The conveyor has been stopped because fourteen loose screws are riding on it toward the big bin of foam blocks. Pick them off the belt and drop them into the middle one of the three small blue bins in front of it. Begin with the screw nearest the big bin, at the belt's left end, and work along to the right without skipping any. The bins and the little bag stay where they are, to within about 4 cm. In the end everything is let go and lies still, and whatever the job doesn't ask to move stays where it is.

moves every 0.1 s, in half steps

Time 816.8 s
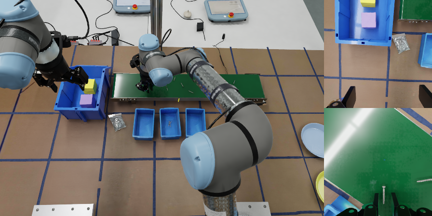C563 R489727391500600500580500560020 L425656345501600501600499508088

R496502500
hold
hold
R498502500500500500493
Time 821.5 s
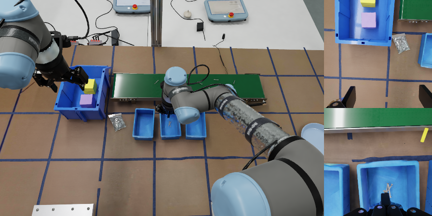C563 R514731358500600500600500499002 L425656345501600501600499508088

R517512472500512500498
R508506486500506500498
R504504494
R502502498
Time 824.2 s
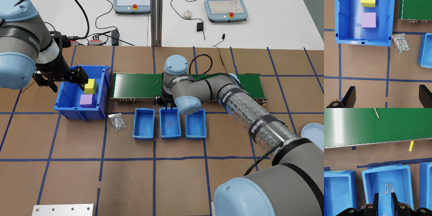C563 R513719362500600500600500493020 L425656345501600501600499508088

R467504597498540500500
R456510631498554500500
R448516657498566500500
R443524671498574500500
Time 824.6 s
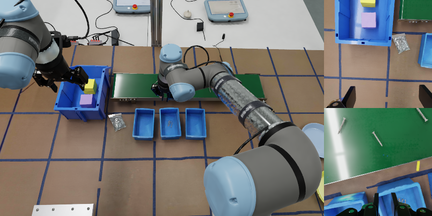C563 R509720374500600500597500475020 L425656345501600501600499508088

R441532672500578500500
R444538665500576500500
R448540647500570498500
R457540623500560500500
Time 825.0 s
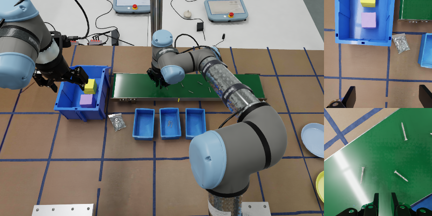C563 R502723397500600500582500443020 L425656345501600501600499508088

R468534591500546500500
R478526557500530500500
R487518532500518500500
R494512516498510500500
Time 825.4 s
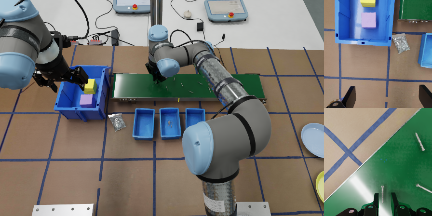C563 R499726406500600500573501431020 L425656345501600501600499508088

R496508506
R498506502
R498504500
R498504500
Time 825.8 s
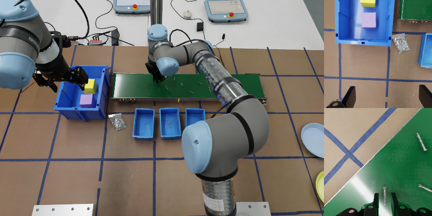C563 R499727406500600500572500430020 L425656345501600501600499508088

R498504500
R500504500
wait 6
R500504500500498498493
R500506500500498498493
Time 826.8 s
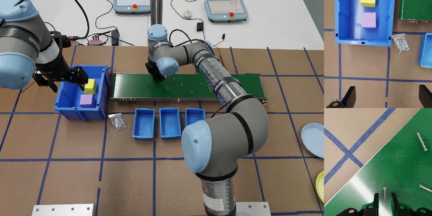C563 R498727406500600499572500430020 L425656345501600501600499508088

R500508500500498498493
R500506500
R500506500
R500506500
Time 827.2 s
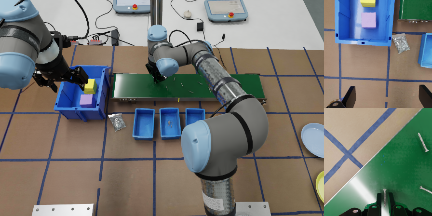C563 R499728406500600499572499431013 L425656345501600501600499508088

R500508500
R500508498
R500508500
R500508500502498500500
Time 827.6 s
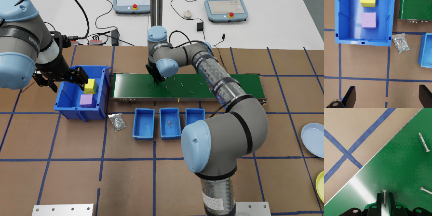C563 R499729406500600499572499431013 L425656345501600501600499508088

R500508500
R500506500
hold
R500500500
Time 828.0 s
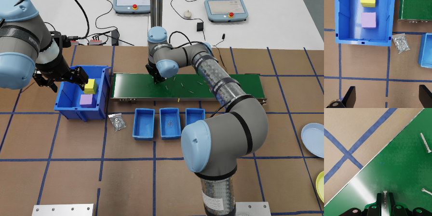C563 R499729406500600500573500431013 L425656345501600501600499508088

hold
R500498500
R500496500
R500494498
R500494498
R500496498
R500498498
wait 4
R500498500500500500487
R500496500500500500487
R500496500500498500487
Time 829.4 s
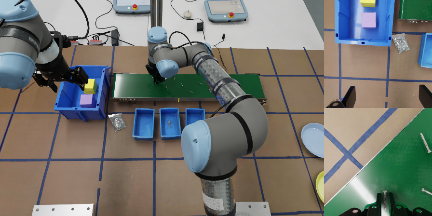C563 R499729406500600500573500431008 L425656345501600501600499508088

hold
R502450490
R505404480
R504406482
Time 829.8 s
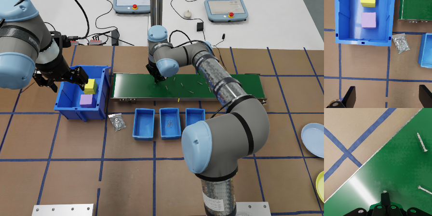C563 R499726405500600500573499432002 L425656345501600501600499508088

R502420486
R502448492
R500470496
R500480498
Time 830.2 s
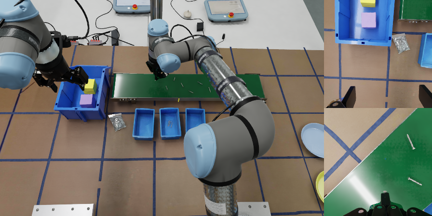C563 R500719404500600500573500432002 L425656345501600501600499508088

R500488500
R500494500
hold
hold
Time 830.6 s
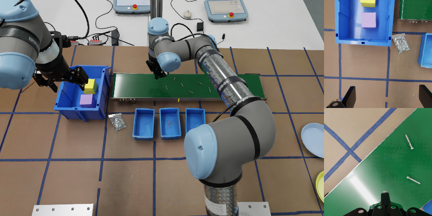C563 R500717404500600500573500432002 L425656345501600501600499508088

hold
hold
R498504500
R498504500
R500504500
R500504500
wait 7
R502504494498498500498
R507510476498490500498
R517516450498480500498
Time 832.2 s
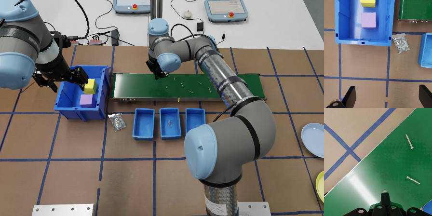C563 R500718403500600500574499433002 L425656345501600501600499508088

R528522417500470500498
R539528385502458500498
R550538353502450500498
R557546327500442500498
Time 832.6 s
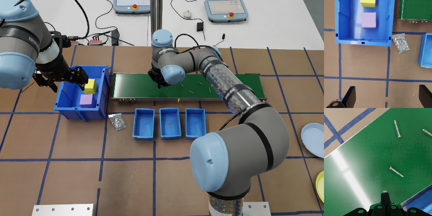C563 R504722391500600500584499445002 L425656345501600501600499508088

R563552310500440500498
R563554304500440500498
R561552312500446500498
R554546333502454500498
